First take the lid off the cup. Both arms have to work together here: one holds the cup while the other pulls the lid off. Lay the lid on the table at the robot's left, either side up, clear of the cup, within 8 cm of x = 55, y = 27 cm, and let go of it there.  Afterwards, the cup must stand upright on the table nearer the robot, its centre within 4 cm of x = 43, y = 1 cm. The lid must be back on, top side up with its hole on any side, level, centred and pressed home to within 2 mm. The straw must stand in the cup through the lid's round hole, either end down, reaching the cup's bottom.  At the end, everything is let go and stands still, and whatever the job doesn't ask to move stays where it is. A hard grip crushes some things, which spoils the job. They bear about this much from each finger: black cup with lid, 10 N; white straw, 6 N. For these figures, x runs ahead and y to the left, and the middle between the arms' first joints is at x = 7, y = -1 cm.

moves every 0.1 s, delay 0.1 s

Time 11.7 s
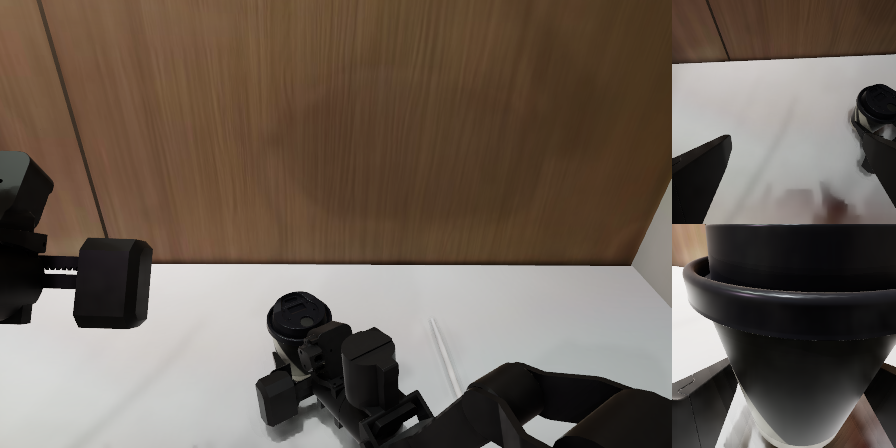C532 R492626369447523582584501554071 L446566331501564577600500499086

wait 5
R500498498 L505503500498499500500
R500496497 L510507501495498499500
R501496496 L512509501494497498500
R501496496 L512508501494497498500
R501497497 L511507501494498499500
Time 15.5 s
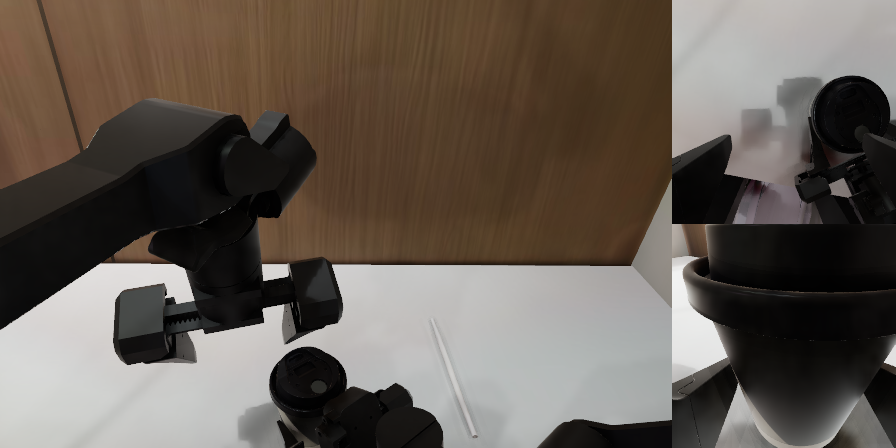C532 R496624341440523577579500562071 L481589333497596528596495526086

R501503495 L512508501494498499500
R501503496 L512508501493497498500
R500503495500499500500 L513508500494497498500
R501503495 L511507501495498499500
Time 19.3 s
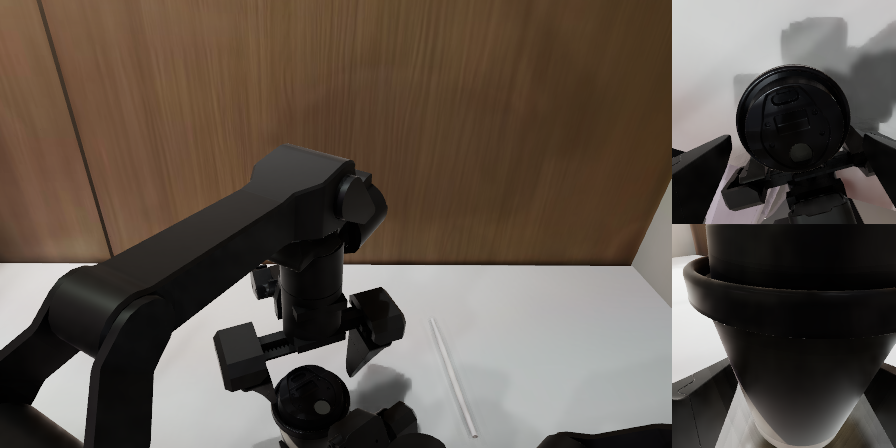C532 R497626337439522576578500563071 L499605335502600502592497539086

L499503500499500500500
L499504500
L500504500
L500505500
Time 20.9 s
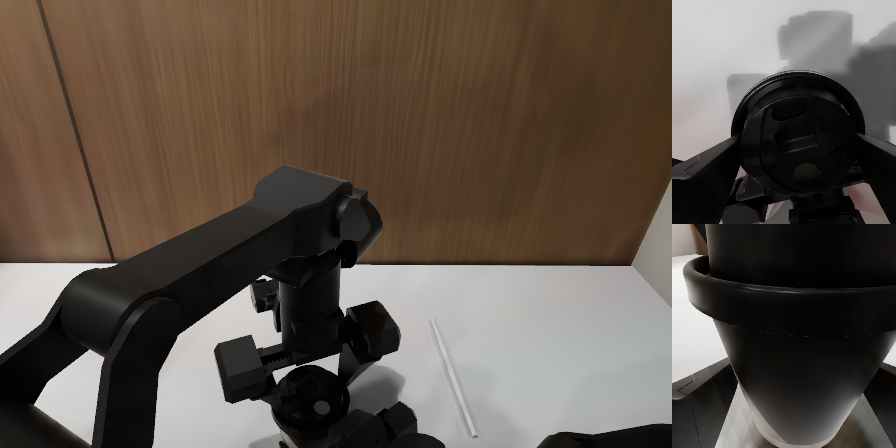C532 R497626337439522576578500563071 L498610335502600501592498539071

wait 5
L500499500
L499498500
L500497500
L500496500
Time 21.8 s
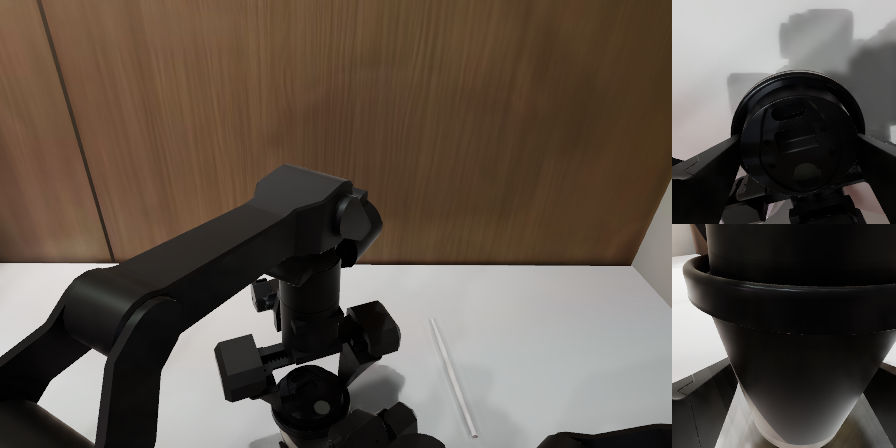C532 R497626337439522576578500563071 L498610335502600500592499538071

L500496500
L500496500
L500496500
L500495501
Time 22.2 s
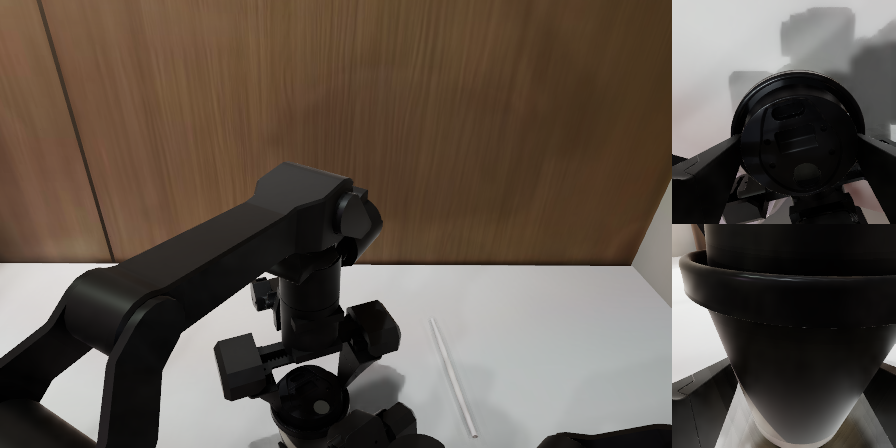C532 R497626336438522576578500563071 L498610335501600499592499538071

L500495501
L500495501
L501495499
L501494500
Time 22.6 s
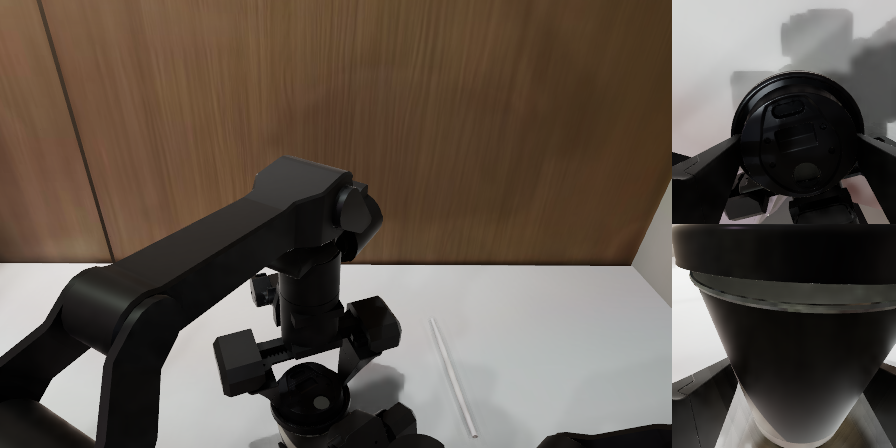C532 R497626336438522576578500563071 L498608335502600500592499538071

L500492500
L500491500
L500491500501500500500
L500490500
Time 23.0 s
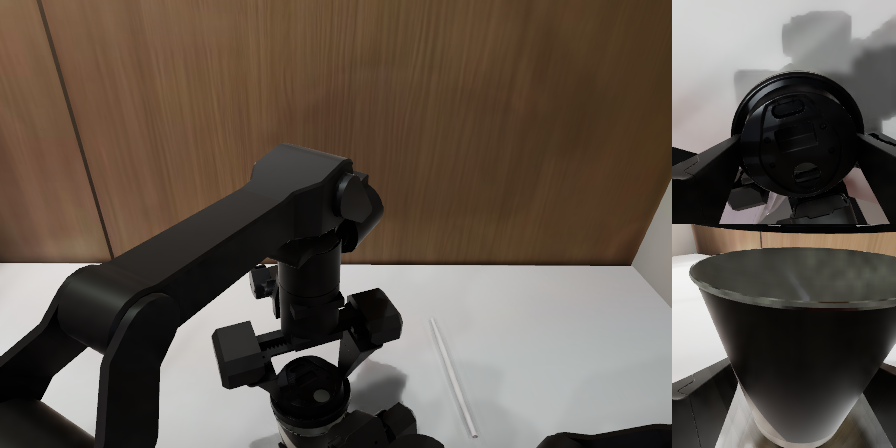C532 R497626336438522576578500563071 L498605335502600500592499538071

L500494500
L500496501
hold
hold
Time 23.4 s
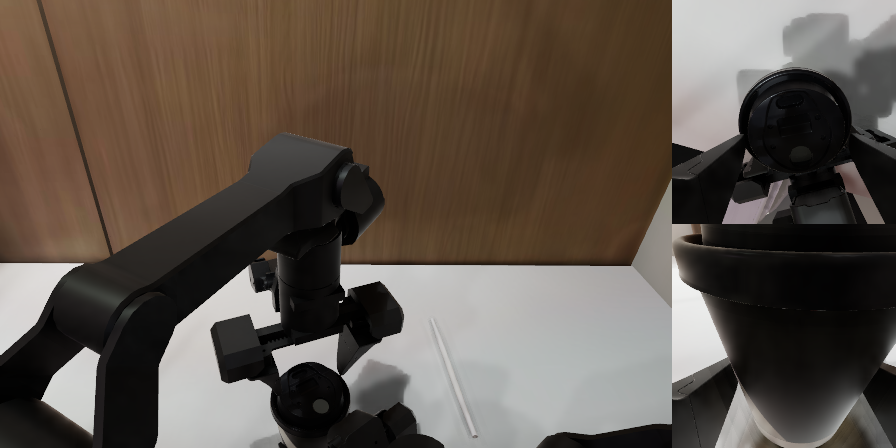C532 R497626336438522576578500563071 L498603335502600500592498538068

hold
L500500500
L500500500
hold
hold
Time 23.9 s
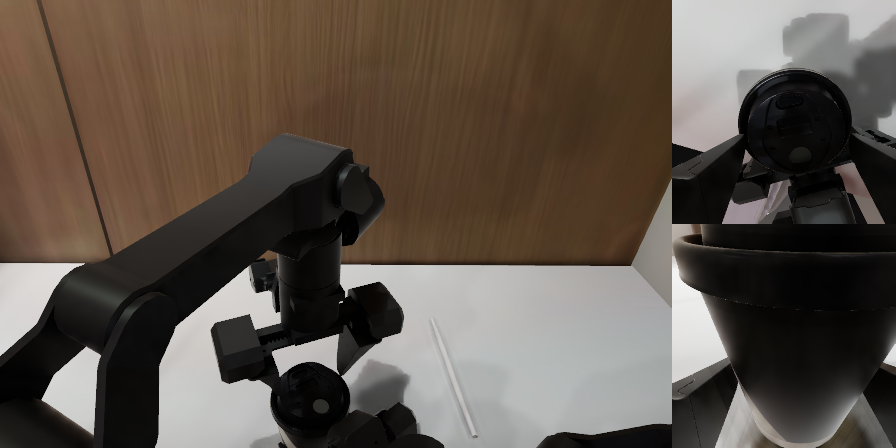C532 R497626336438522576578500563071 L498603335502600500592498538068

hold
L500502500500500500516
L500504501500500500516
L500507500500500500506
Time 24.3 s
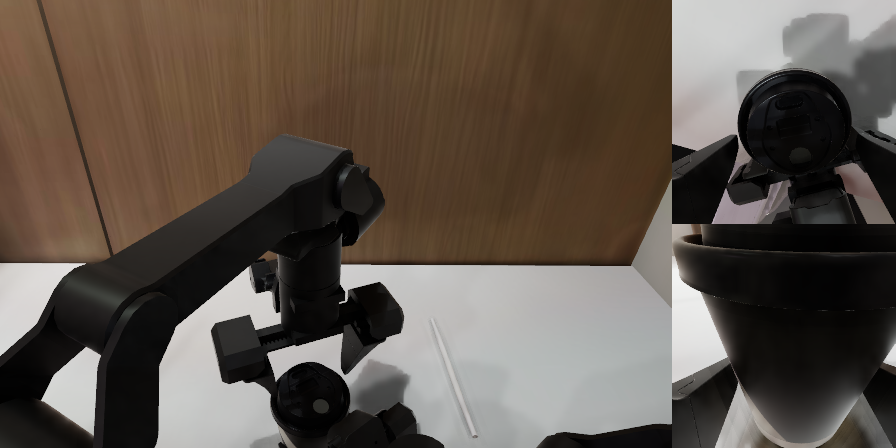C532 R497626336438522576578500563071 L498604335502600500592498538082

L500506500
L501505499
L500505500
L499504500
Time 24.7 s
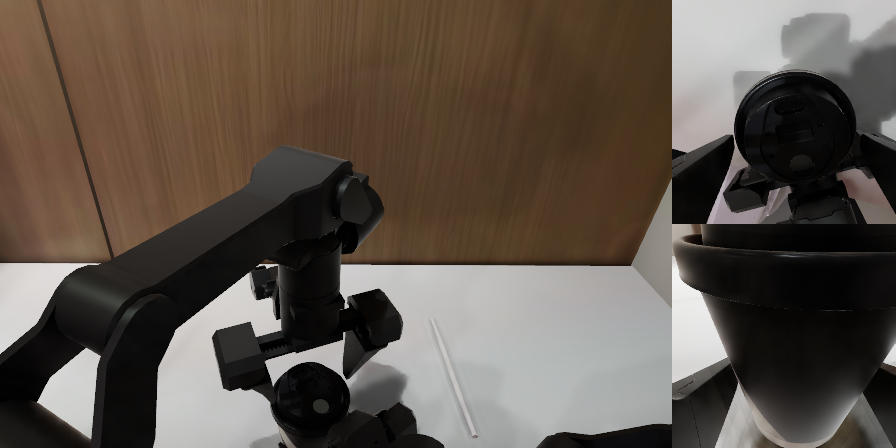C532 R497626336438522576578500563071 L498606335502600501593498538083

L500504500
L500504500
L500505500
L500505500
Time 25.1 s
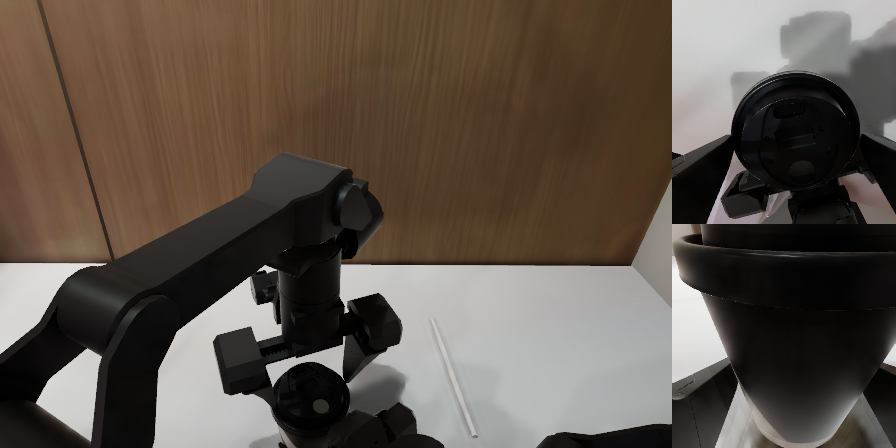C532 R497626336438522576578500563071 L498608335502600501593498538083

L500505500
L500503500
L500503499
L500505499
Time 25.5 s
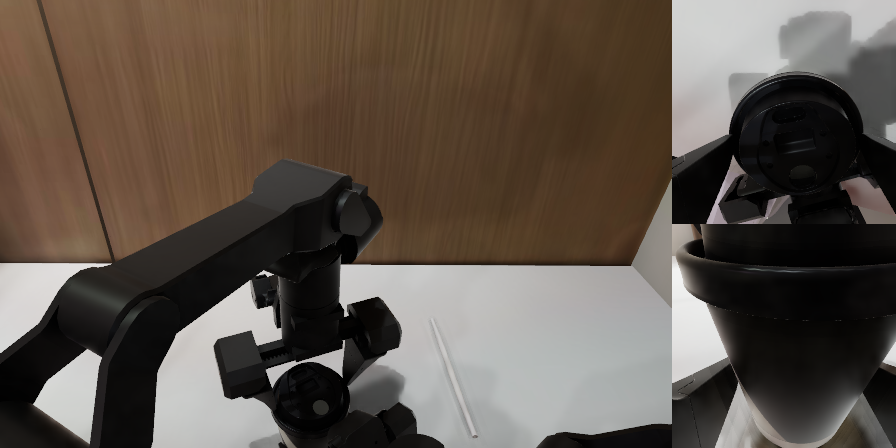C532 R497627336438523576578500563071 L498609335502600501593498538083

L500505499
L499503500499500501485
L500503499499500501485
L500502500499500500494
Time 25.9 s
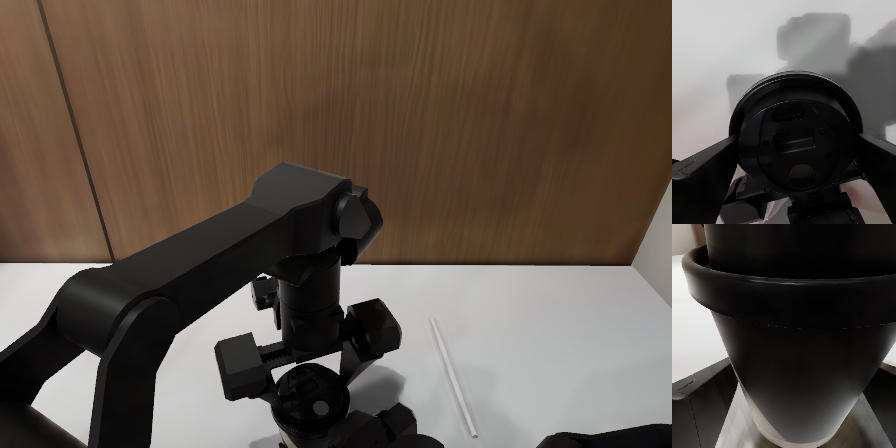C532 R497627336439523576578500563071 L498609335501600501593498538070

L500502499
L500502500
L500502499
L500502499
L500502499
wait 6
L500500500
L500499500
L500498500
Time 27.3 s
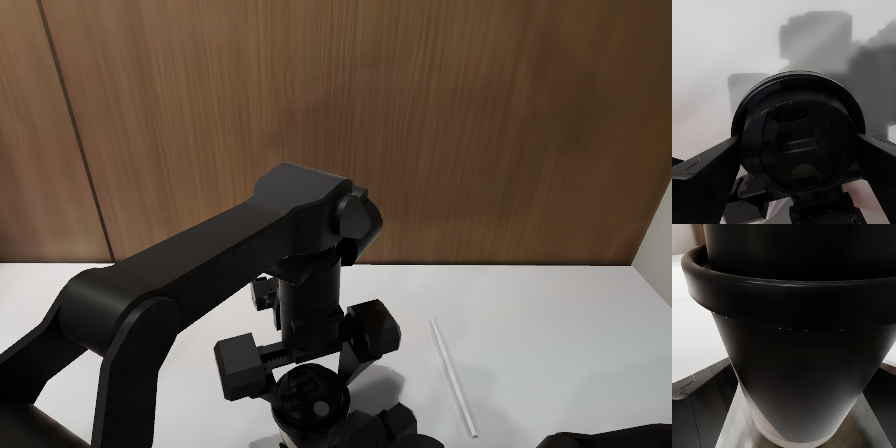C532 R497627336439523576578500563071 L498609335501600501593498538070

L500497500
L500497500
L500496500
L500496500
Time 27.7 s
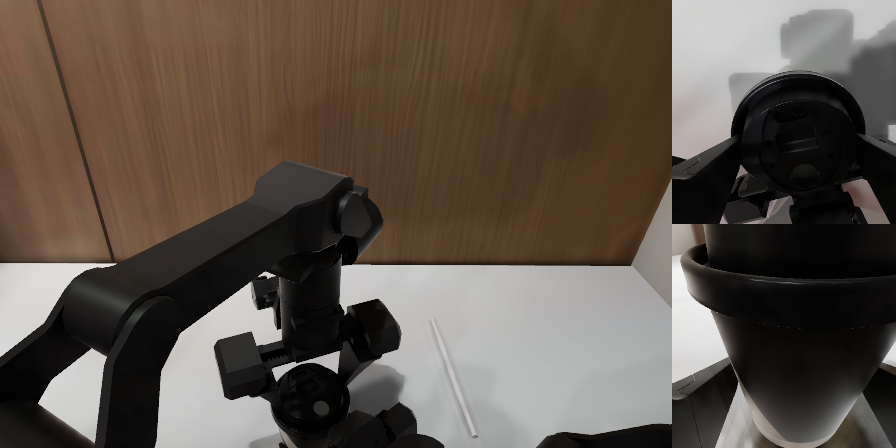C532 R497627336439523576578500563071 L498609335501600500593499538070

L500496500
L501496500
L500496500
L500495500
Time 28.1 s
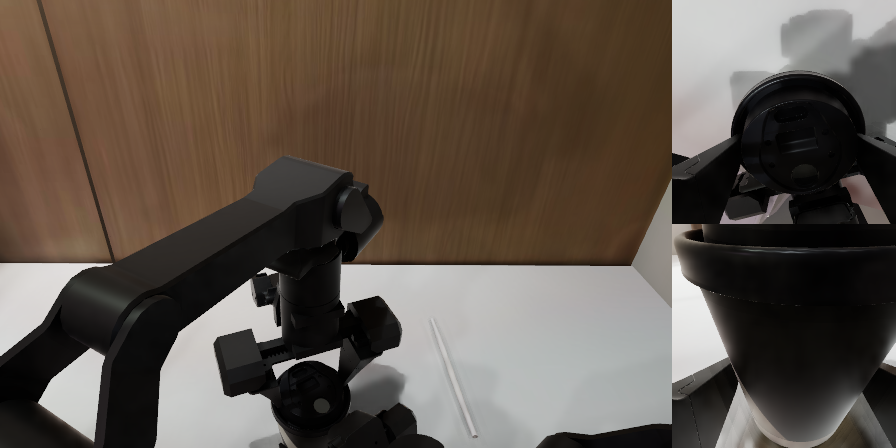C532 R497627336439523576578500563070 L498608335502600500593499538070

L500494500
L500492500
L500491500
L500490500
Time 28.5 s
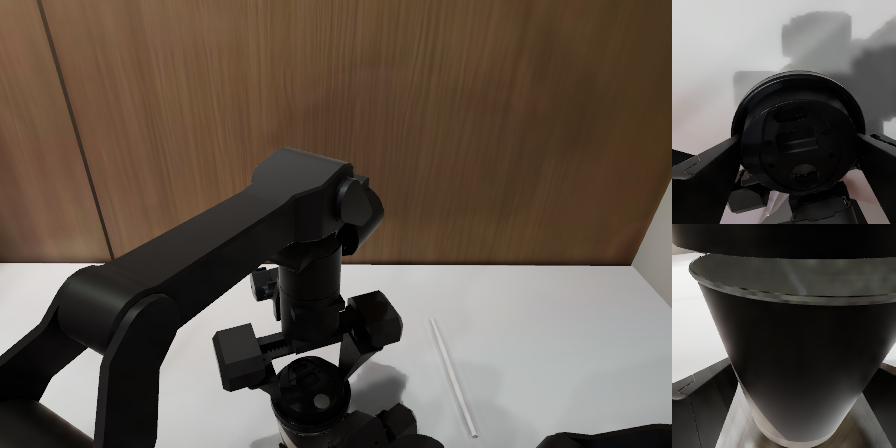C532 R497627336439523576578500563070 L498605335502600500593499538070

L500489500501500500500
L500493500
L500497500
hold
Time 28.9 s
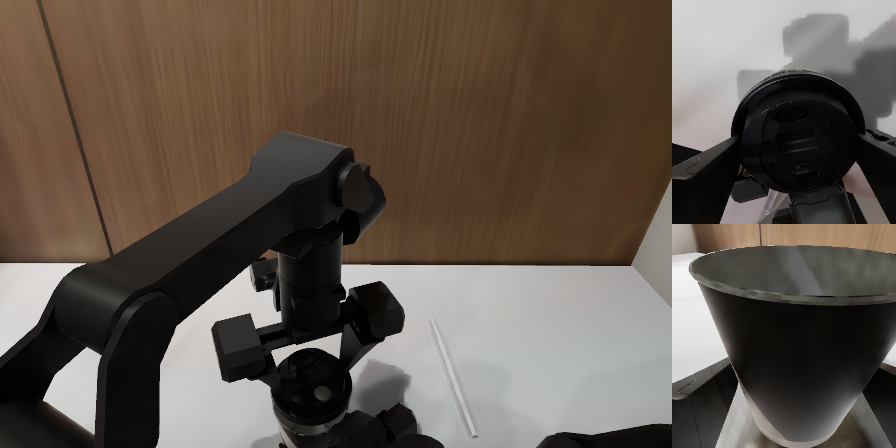C532 R497627336439523576578500563070 L499603335502600500593498538070

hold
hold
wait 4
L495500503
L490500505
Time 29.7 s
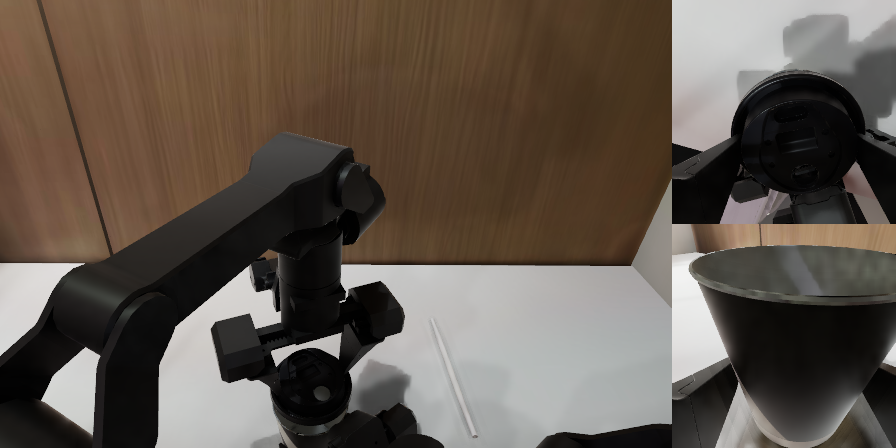C532 R497627336439523576578500563070 L498603335502600501593498538070

L486500506
L485500506
L486500505
L487500505
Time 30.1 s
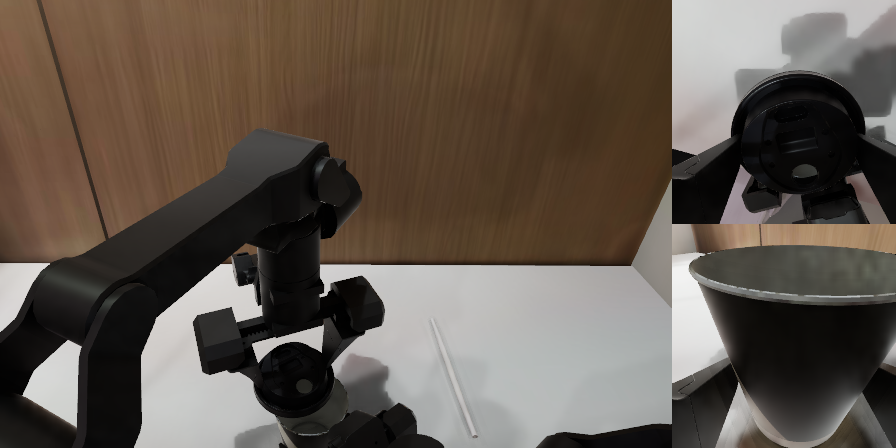C532 R497627336439523576578500563070 L492603338502600501593498538070

L487500505
L491500504
L491501504
L489501505
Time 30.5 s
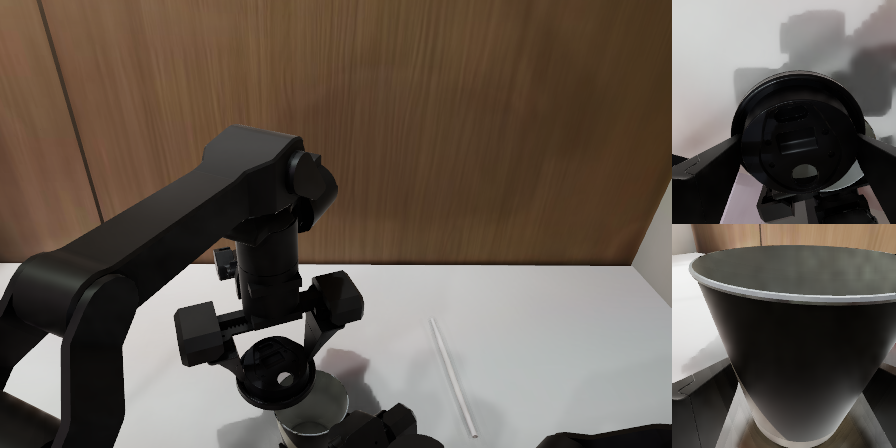C532 R497627336439523576578500563070 L488603339502600501593498538070

L486501505
L488501504
L489502504
L488502505
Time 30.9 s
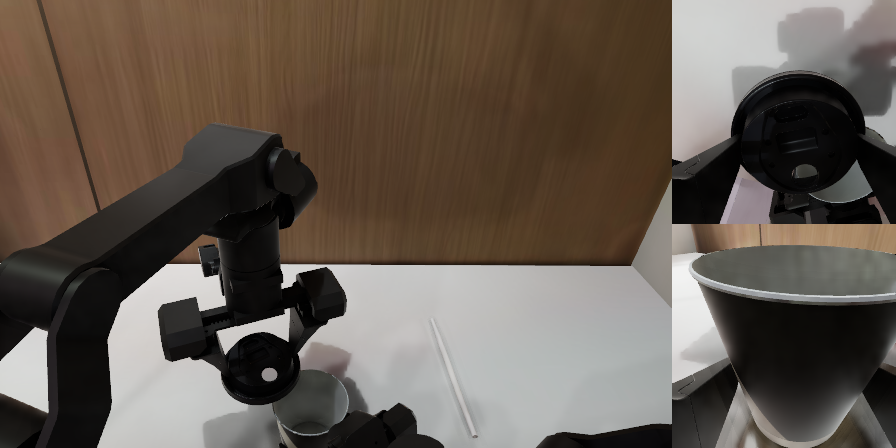C532 R497627336439523576578500563070 L483603341502600501593498538070

L487503505
L489503505
L490504505
L488505505
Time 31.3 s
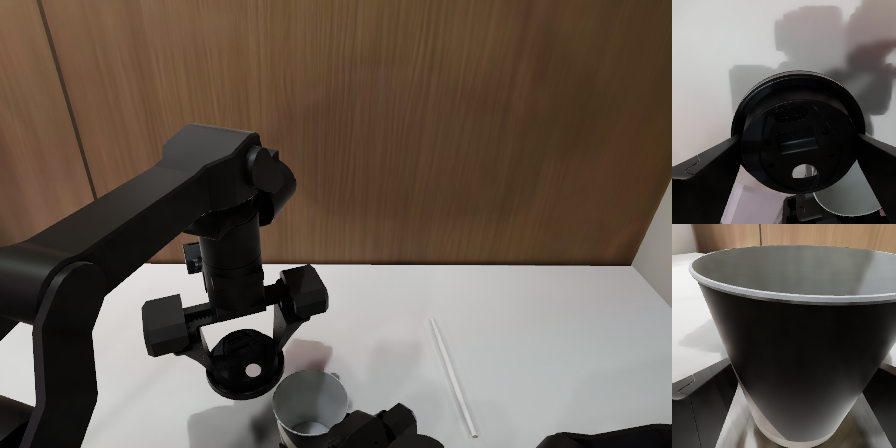C532 R497627336439523576578500563070 L479604343502600501593498538070

L487507505
L489505504
L490505504
L490507504
